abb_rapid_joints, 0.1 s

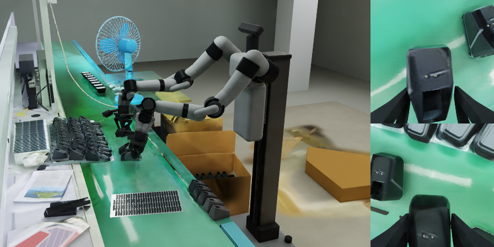R joints -38 13 -9 -63 -29 79 -66, 565 -275 86, 13 18 -97, 25 -96 -15, 41. L joints -30 -11 -15 -68 -13 82 -33, 563 -1 71, 17 -30 -94, -46 -87 19, 44. Camera 931 1626 822, -33 -88 -34, -94 35 0
T_ROB_R: MoveAbsJ [-38.0,12.8,-8.5,-63.4,-29.4,78.9,-65.8], vmax, fine, tool0;
T_ROB_R: g_MoveTo 41.5;
T_ROB_L: MoveAbsJ [-30.5,-11.2,-14.8,-68.4,-13.2,82.2,-33.1], vmax, fine, tool0;
T_ROB_L: g_MoveTo 44.5;

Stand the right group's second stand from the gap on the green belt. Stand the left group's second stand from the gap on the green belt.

T_ROB_R: MoveAbsJ [-36.4,4.6,4.1,-59.7,-31.2,78.8,-56.4], vmax, fine, tool0;
T_ROB_R: g_MoveTo 0.0;
T_ROB_L: MoveAbsJ [-25.2,-22.1,-3.3,-67.2,-17.7,81.6,-21.2], vmax, fine, tool0;
T_ROB_L: g_MoveTo 0.0;
